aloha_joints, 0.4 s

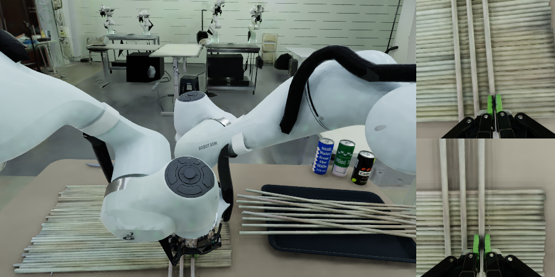R joints 18 35 25 -91 -27 129 51, 571 33 28, 17 1 -99, 7 -100 0, 6. L joints -51 1 -2 -140 39 149 -89, 349 17 26, 39 3 -92, 6 -100 0, 6. Camera -89 -15 554, 89 0 -45, 1 -100 2
[-0.882, 0.015, -0.032, -2.447, 0.678, 2.606, -1.555, 0.07, 0.309, 0.615, 0.437, -1.590, -0.464, 2.246, 0.896, 0.08]

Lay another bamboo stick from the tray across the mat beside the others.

[-0.882, 0.017, -0.033, -2.447, 0.682, 2.607, -1.559, 0.20, 0.314, 0.614, 0.432, -1.593, -0.471, 2.255, 0.903, 0.20]
